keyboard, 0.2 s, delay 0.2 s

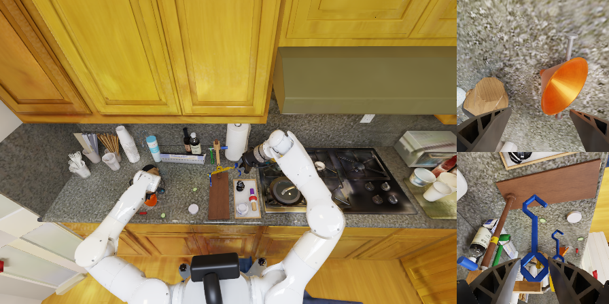R 41 786 626, -59 78 23, -26 10 -96, 27. L -467 993 612, -32 88 35, -28 27 -92, 59. Camera 1111, -1 74 68, 100 1 0

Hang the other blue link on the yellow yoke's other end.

R> a5 f6 s1 x27
